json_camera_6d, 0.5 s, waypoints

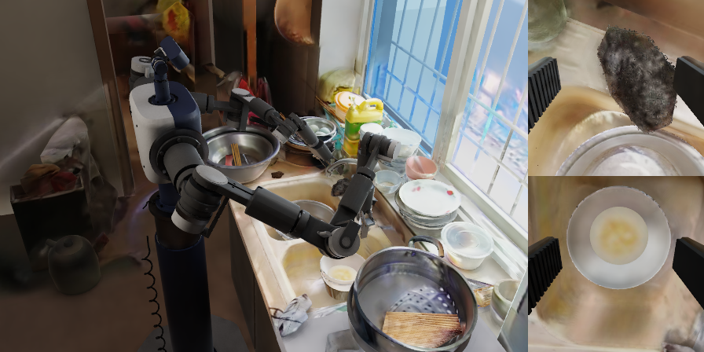R 305 175 1690, 1 83 56, 37 52 -77, 72. L 279 -27 2040, 50 51 70, 59 39 -71, 73. Camera 1358, 0 -83 -56
{"right": {"position": [0.305, 0.175, 1.690], "rotation": [0.929, -0.216, 0.302, 0.371, 0.521, -0.769], "gripper": 0.072}, "left": {"position": [0.279, -0.027, 2.040], "rotation": [0.631, -0.768, 0.107, 0.593, 0.389, -0.706], "gripper": 0.073}}

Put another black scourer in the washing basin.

{"right": {"position": [0.309, 0.177, 1.684], "rotation": [0.932, -0.206, 0.297, 0.362, 0.522, -0.772], "gripper": 0.074}, "left": {"position": [0.302, -0.003, 2.051], "rotation": [0.597, -0.791, 0.133, 0.636, 0.366, -0.679], "gripper": 0.075}}
